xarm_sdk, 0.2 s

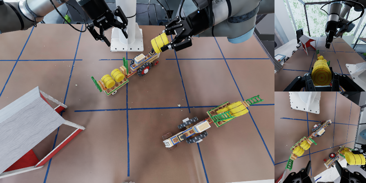R 407 -35 353, 18 46 -87, 1 88 47, 84. L 442 138 374, 10 -82 -57, -99 -10 -3, 61. Camera 803 5 700, -42 7 -90, 6 100 5
right.set_servo_cartesian([407.4, -34.8, 353.3, 151.4, 8.8, 174.7])
right.set_gripper_position(813)
left.set_servo_cartesian([442.0, 137.8, 373.5, -177.0, -55.4, -86.9])
left.set_gripper_position(590)

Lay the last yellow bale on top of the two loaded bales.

right.set_servo_cartesian([407.4, -34.7, 353.4, 151.4, 8.8, 174.7])
right.set_gripper_position(819)
left.set_servo_cartesian([423.4, 32.6, 334.0, -166.3, -59.5, -104.6])
left.set_gripper_position(495)
